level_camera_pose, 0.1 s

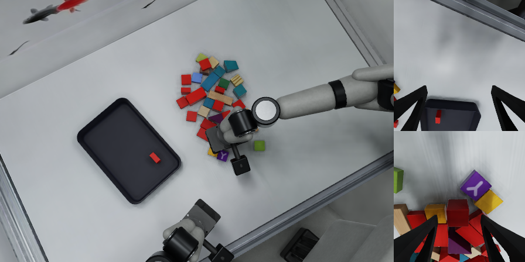R 77 1003 157, 0 100 1, -93 0 -36, 59. L -15 915 -83, 1 100 -3, -65 -2 -76, 89. Camera 1041, 0 98 18, 100 0 0
R519751289500600501407500464059 L496729229501600497435498424089

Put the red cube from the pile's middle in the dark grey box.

R520753289500600500407500463050
